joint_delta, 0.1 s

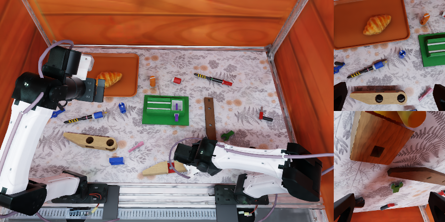R joints 70 76 41 -62 31 -52, 144 -189 76, 44 -29 -85, 80 57 22, 83. L joints -18 71 93 -77 -5 -7, 274 239 332, 58 -9 -81, -16 -99 -1, 90. Camera -146 5 957, 48 -2 -88, 0 -100 3

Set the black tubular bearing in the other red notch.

R434516520470455567501
